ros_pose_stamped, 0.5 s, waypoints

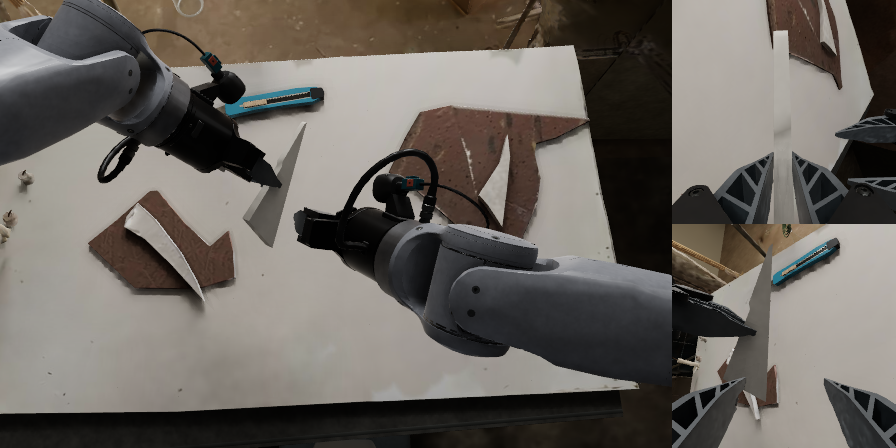R 326 24 147, 42 54 -73, 2 -81 -59, 56. L 372 85 135, -23 -60 -77, -44 -64 63, 12. Camera 145 -1 850, 25 1 -97, 0 -100 -1
right_pose: {position: {x: 0.3263, y: 0.0242, z: 0.1466}, orientation: {x: -0.928, y: 0.057, z: -0.207, w: 0.306}}
right_gripper: {position: 0.0560}
left_pose: {position: {x: 0.3721, y: 0.0855, z: 0.1351}, orientation: {x: 0.905, y: -0.254, z: -0.033, w: 0.339}}
left_gripper: {position: 0.0118}

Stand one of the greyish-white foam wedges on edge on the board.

right_pose: {position: {x: 0.3631, y: -0.1209, z: 0.1045}, orientation: {x: -0.977, y: 0.076, z: -0.172, w: 0.105}}
right_gripper: {position: 0.0572}
left_pose: {position: {x: 0.3782, y: 0.0853, z: 0.1165}, orientation: {x: 0.848, y: -0.497, z: -0.062, w: 0.175}}
left_gripper: {position: 0.0000}
